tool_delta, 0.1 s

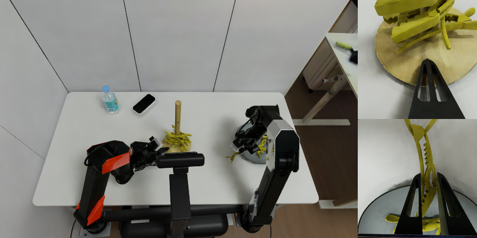R 290 887 411, -28 94 -17, -52 0 85, 14. L -36 938 436, 75 37 55, 58 2 -81, 0. Camera 953, 2 84 54, 100 -2 0

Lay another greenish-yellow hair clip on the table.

R523519510514500458486 L478503500499491498500
